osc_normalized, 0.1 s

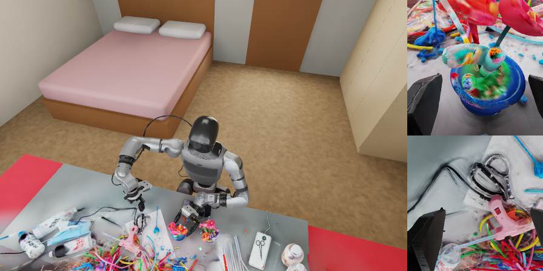R 248 -256 141, 5 -2 -100, 42 91 0, 79. L 265 -33 53, 87 -35 -34, -38 -93 -1, 79. Camera 664 195 1141, -67 -20 -71, -28 96 0

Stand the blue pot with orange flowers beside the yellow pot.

[0.000, 0.000, 0.000, 0.000, 0.000, 0.000, -1.00, -0.058, 0.021, 0.049, 0.000, 0.000, 0.000, -1.00]
